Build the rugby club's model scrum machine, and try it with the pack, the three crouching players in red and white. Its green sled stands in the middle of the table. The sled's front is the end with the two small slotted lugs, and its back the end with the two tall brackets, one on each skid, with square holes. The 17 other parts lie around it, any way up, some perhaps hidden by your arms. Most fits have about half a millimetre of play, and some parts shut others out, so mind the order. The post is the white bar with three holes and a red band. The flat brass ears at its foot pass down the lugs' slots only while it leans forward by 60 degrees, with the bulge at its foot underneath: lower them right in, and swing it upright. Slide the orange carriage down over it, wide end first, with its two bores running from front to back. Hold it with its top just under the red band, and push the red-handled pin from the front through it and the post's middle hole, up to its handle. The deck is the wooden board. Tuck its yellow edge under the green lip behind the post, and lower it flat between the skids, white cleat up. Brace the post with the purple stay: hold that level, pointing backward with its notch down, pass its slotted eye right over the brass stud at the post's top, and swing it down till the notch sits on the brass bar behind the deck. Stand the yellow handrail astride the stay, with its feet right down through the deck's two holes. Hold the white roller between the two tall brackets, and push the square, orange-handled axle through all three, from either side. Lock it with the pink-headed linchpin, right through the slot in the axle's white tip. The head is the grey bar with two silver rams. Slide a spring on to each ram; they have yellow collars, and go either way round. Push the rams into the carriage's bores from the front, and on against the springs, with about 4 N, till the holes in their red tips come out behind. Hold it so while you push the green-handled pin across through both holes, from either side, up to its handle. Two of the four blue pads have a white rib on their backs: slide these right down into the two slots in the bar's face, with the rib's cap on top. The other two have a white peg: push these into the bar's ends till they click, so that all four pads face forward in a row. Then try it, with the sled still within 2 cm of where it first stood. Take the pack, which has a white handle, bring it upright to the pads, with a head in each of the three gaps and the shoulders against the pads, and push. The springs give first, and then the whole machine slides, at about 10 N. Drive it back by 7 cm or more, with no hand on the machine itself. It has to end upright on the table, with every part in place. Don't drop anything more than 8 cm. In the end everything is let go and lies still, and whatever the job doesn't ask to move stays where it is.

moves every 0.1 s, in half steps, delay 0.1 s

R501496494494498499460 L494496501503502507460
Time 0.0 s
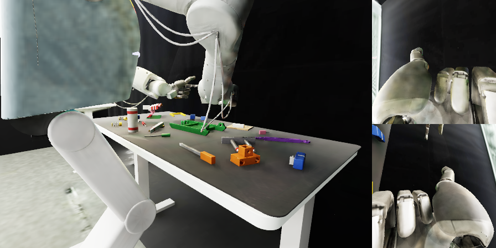C511 R542505475485497599415449486095e515463353 L512499529596485478526544586095e391464508

R502490488486494497460 L488494500505506513460
R506484483481492494474 L479488502507508518473
R504482480477490493492 L475486501508508522492
R506484483481492494500 L479488504506506520500
R506484483481492494500 L481488502506508520500
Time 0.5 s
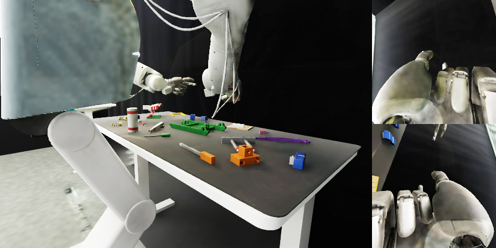C511 R543502471478515596414450489044e517455348 L507496528596502471525544586044e385456512

R504484480479490494500 L477488501508510522500
R504484482483492494500 L479488504508508518500
R504484482480492496500 L481488502508506518500
R504482478477490495500 L478488499508508522500
R506484483481492494500 L479488502507508518500
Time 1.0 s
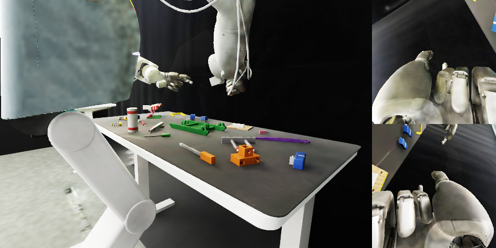C511 R544498466472533590413452490044e518447344 L502494528591521465524543587044e379447514

R504486482481490494500 L481488502507508518500
R504482480477488493500 L478488499508508522500
R505484485481492494500 L482488500507508518500
R503484484481492494500 L482488500506508520500
R502484480479490494500 L478486499508508522500
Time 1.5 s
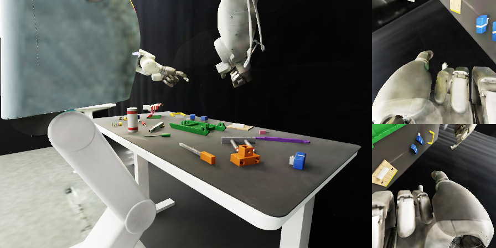C511 R545494461467553578411456492044e518439342 L496491528581542460522542588044e374439515

R504484482483492494500 L481488502508508518500
R504486482480492496500 L479490502508508520500
R504484480477490495500 L478488499508508522500
R503484484481492494500e500460508 L482488500507508518500
R503484484481492494500e500456510 L482488500507508518500
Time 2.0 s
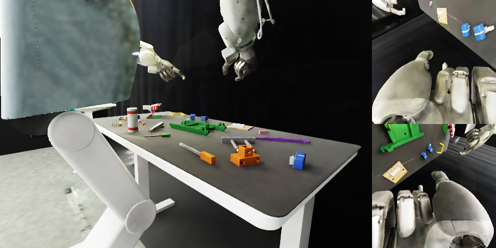C511 R546491456464567565409458493044e518433341 L491488528570557458522540589044e371433515

R504480482479490494500 L478486499508508522500
R503486484481490494500 L480488500506508520500
R503486484481490494500 L482488500507508518500
R504484480477490493500e496450518 L478488499508508522500
R503484484481492494500e494446519 L482488498507508518500e507464497
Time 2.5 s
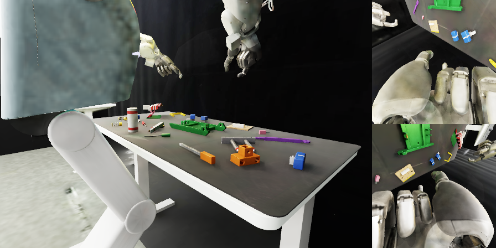C511 R547487450463582545408462493044e517424344 L485484528552574457521538590044e370427514

R503480486481492494500 L482488498508508518500e509458496
R502484480477490495500 L480484498510510522500
R503484484481490494500 L482488500506508520500
R503486486483492494500 L484488501507508518500
R501486484481492494500 L484488499507508518500
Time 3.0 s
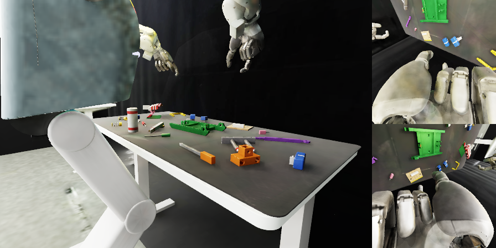C511 R548483446465590526406466492044e515411350 L479482528534584459521536591044e372418513

R503484484483492494500 L484490499507508518500
R502490490488494498500 L490492500504506511500
R502492492488494498500e484464525 L492492498504504509500
R500492490486494497500e479456530 L486494499505504513500e520456484
R500488492489494496500 L488492500505506513500e520456482
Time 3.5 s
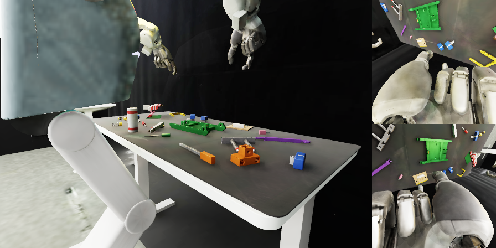C511 R549480442467594512406468491044e512402356 L476480528521590461522534591044e376408510

R502490490489494496500 L490490498504506511500
R502492490488496498500e482468527 L490494498502504511500
R501494494492498498500e477464530 L492496500504504511500e520466482
R500494498495496497500 L492494500504504509500e523458476
R499498496 L494492499503504507500
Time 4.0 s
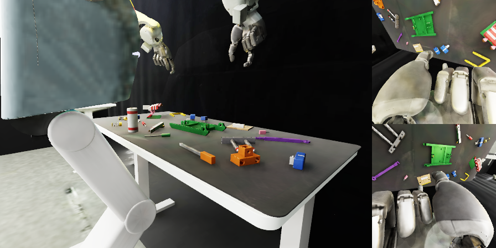C511 R549478440469595503405469490044e508395361 L473478528511592463522534592044e380400506

R501498496496498499500 L494496499503502507500
R500496498e477470530 L494496499503502507500e521468478
R498498498496498499500e470464537 L492496498503504507500e526462473
R500496498 L494494501503504507500
R500498498496498499500 L494496499503502507500
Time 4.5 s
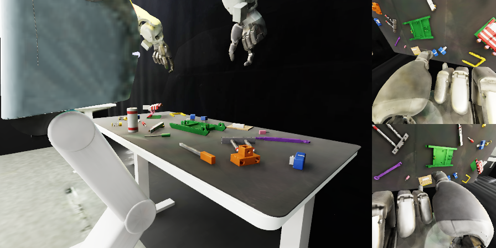C511 R550477440470595500405470490044e504390366 L471477527504594465523533592044e385393501

R500498498e483482523 L496498499e523474476
Re478480526 L496498499501502506500e528468471
L496494501503504507500
L494496501503504507500
L492496498503502507500e522478474
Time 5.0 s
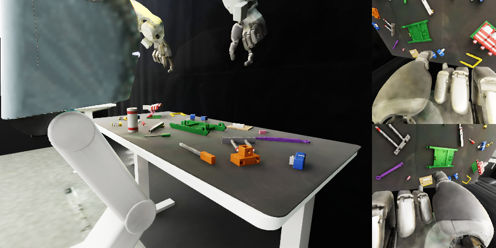C511 R550477439470595498405470490044e501388370 L470476527498594467523533592044e389388497

Re483486521 L494496499503502507500e527474469
Re483486521
hold
hold
hold
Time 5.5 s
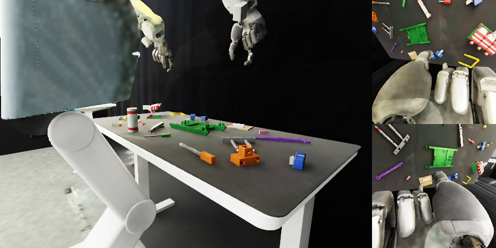C511 R550477439470595498405470489044e500387371 L469476527495595468523532592044e392385493

hold
hold
hold
hold
hold
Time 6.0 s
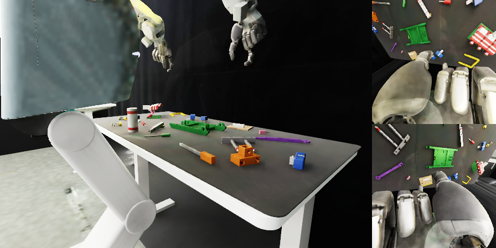C511 R550477439470595498405470489044e499386372 L469476527495595468523532592044e394384492

L490510498500500502500e503498496
L464534495500498510500e516488483
L428556493499496522500e534478466
L396560497502492529500e545474450
L372550506504486529500e547472440
L364530515507482526500e546474436
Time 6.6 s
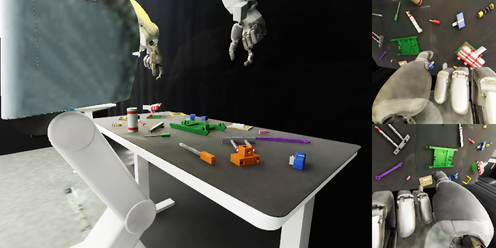C511 R550477439470595498405470489044e499386372 L447488527478592467510535593044e401380484

L374510519510480520500e542480437
L400494518511484515500e533486448
L438492512508490510500e519492467
L476496505504496503500e508498489
hold
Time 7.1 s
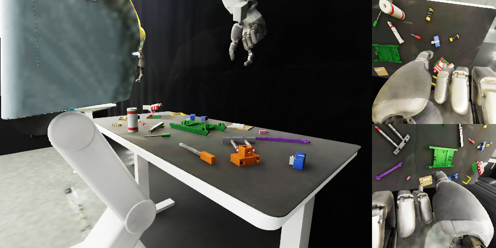C511 R550477439470595498405470489044e499386372 L426489530471591470494529595044e408376473

hold
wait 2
R501510476494502499500e496496497
R502536413480510498500e488486491
R502556345464520497500e481478486
R493556310460526496500e475474483
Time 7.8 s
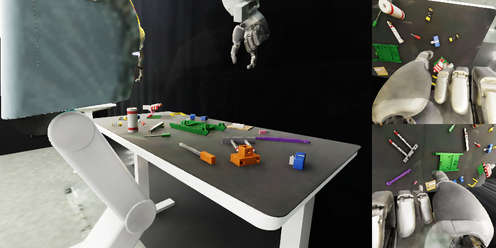C511 R550484421471595486404470501044e497384370 L425489530472591470494529595044e408376473

R482542323464524499500e475476483
R484522382478516499500e484486488
R493508454492506498500e493494494
R500500492
hold
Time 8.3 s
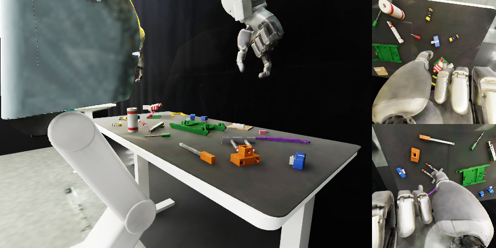C511 R547490395469591474405473518044e493380368 L426489530472591470494529595044e408376473

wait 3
R502502502e502502502
R504504509498494500500e503504507
R507508518498486498500e506506509
R508512528501478494500e508508512
R510516539501472494500e509510516
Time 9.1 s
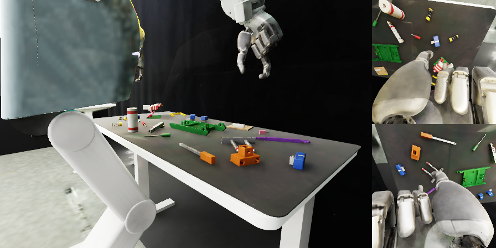C511 R548492399474592471403476509044e495382370 L425489530472591470494529595044e408376473

R510522549501468494500e514516523
R508526559503462495500e515518526
R502530568503456495500e515520528
R494534576505450495500e516524530
R485538583505446497500e516528532
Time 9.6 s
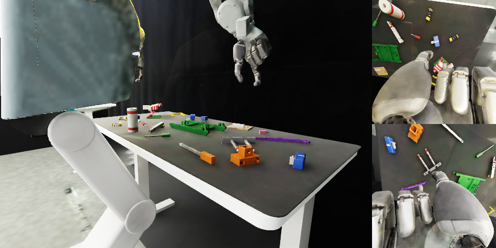C511 R550499416492594467406482470044e499387376 L426489530472591470494529595044e408376473

R473542590504442499500e517532534
R460546594506438501500e517534534
R448548593507434504500e517536534
R434550592507432508500e517540534
R418550589506430509500e515544534
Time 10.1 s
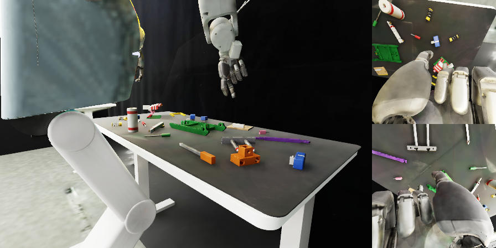C511 R540510439509596472436484425044e503395385 L426489530472591470494529595044e408376473

R407550583506430509500e513544533
R397550574508428512500e511546533
R389548561508428512500e510546531
R385544550506428511500e508548530
R386540539506430511500e506550528
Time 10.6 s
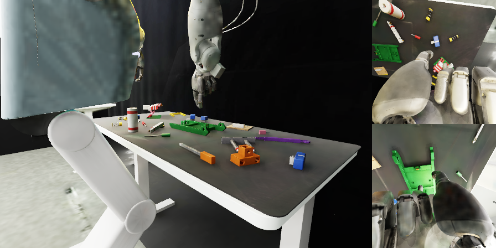C511 R509524460514598488506487401044e506409394 L426489530472591470494529595044e408376473

R386538527506430511500e505550526
R392534516504434511500e503550523
R399530512504438509500e501548523
R407526505506440509500e500546520
R416524499505444507500e499544516
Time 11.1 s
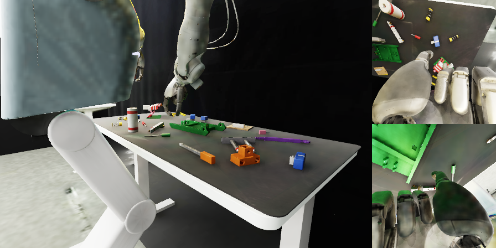C511 R481532465508600501564496423044e507421400 L426489530472591470494529595044e408376473

R427522495505448505500e497542516
R438518493505454505500e497538514
R448516493505460503500e496534511
R457514493504464501500e496530509
R466512495504470501500e496526507
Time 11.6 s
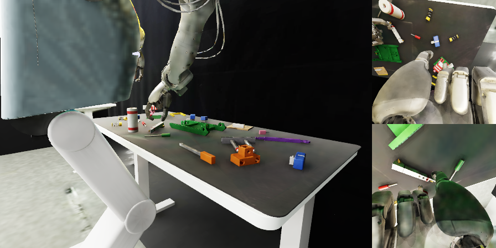C511 R466537463504600507588500453044e506430403 L426489530472591470494529595044e408376473

R474510497504478501500e497520505
R482506496502484500500e497514504
R488504498500490500500e498508502
R496502499e500504502
hold
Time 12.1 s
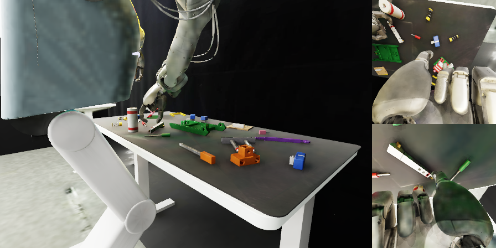C511 R461539462502600510595501468044e506434405 L425489530472591470494529595044e408376473

hold
hold
hold
R500508500500500500482
R502516500502502500482
R502516502502502500493
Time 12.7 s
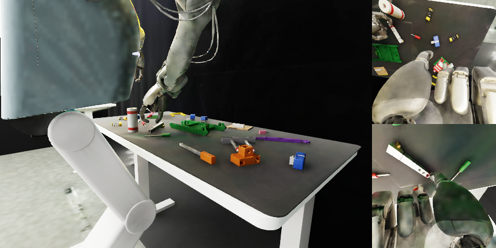C511 R461540462502599510595501468025e505435405 L425489530472591470494529595044e408376473

R502514502e483490521
R500514502e481488525
R500510502
R500508500
R500508502
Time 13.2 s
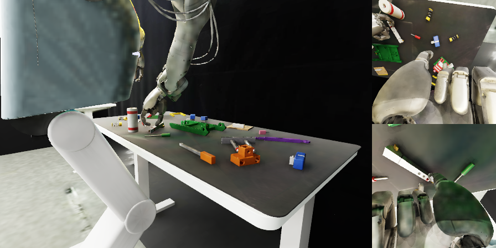C511 R462543463502599510595501467025e503435408 L425489530472591470494529595044e408376473

R500508502
R500508500
R500508500
R500508500e492500509
R500508500e492498511
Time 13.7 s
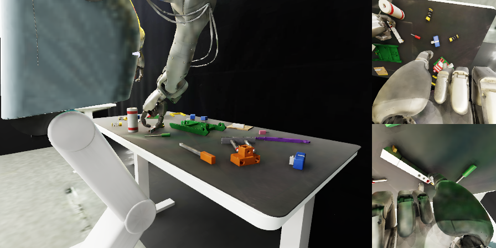C511 R462546463502599510595502468025e502437408 L425489530472591470494529595044e408376473

R500506502
R500508502
R500508500
R500508500
R500508500
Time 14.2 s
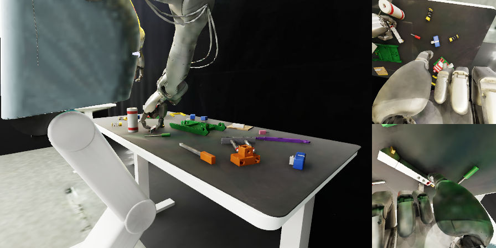C511 R462547463502599510595501468025e501437410 L425489530472591470494529595044e408376473

R498508500
R500504502
hold
hold
hold
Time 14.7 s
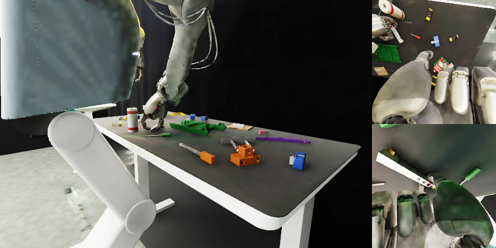C511 R462548463502599511595502467025e501438410 L425489530472591470494529595044e408376473

hold
R498500498500500500494
R498502498500500500494
hold
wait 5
R500500500500498500482
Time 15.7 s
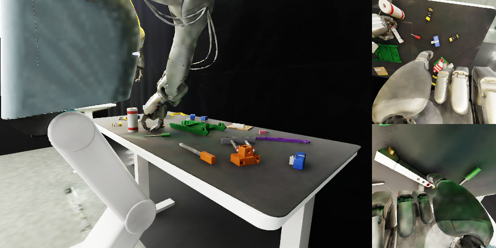C511 R462549463502599511595502467020e501438410 L425489530472591470494529595044e408376473

R500500500500498500482
R498500500500500500488
R498500500500500500488
R500500500500500500488
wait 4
R502480502
R503458505
R510462512499514506490
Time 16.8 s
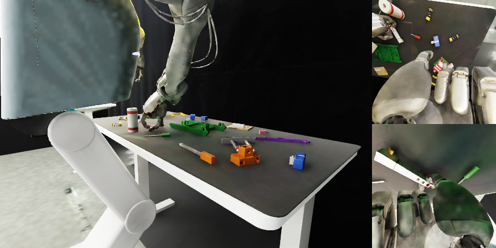C511 R461546463502599510595502468015e502437409 L425489530472591470494529595044e408376473

R513472517498526510490
R513480517498530512490
R513484517498532512490
R515486517498534512490
R512486519497532514490
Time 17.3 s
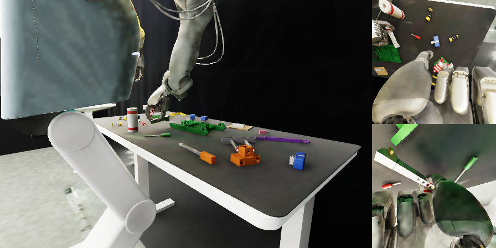C511 R465539467495599509583509446015e505435405 L425489530472591470494529595044e408376473

R512486519497532514490
R514486519498534512490
R514488519498534512490
R514488519498532512490
R514488519498532512490
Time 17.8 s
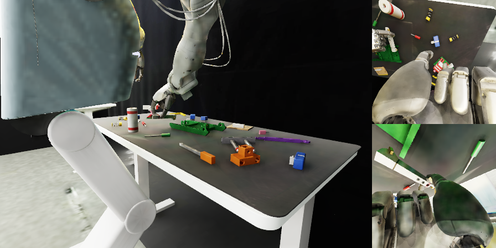C511 R468535473485598509559517421015e509436399 L425489530472591470494529595044e408376473

R514488519498532512490e513514476
R512488519497532514490e513514476
R514488519497534514490
R514488519498532512490
R515490517498532512490
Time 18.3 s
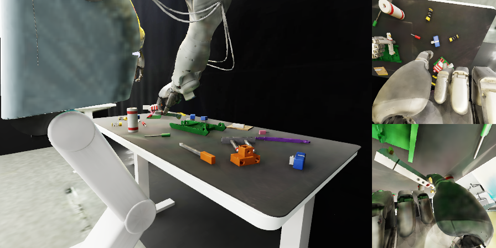C511 R472532478477597513533520408015e512439395 L425489530472591470494529595044e408376473

R515490517498532512490
R514488519498532512490
R514488519498532512490
R514490519497532514490
R512490519497532514490
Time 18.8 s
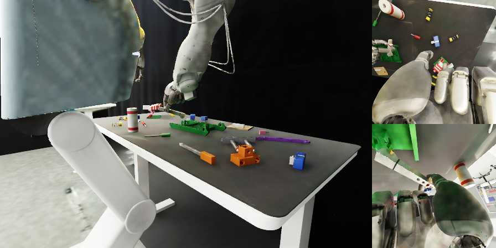C511 R476529484470593519498520402015e514441391 L425489530472591470494529595044e408376473

R512490519496534511490
R514490519496534511490
R514490519498532512490
R514490519498532512490
R514490519497532514490
